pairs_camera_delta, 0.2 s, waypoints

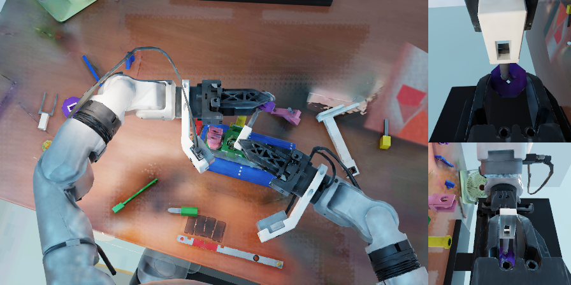R 46 5 791, -86 -50 12, 0 -23 -97, 16. L 72 -61 811, 100 0 2, -2 22 97, 34. Camera 961, 0 -23 -97

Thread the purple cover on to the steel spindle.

R: position x=-3 y=+0 z=-5 rotation rx=+0.5 ry=-0.8 rz=-0.4 grip=-16 | L: position x=+1 y=-3 z=-7 rotation rx=+0.0 ry=+1.2 rz=-0.3 grip=-34
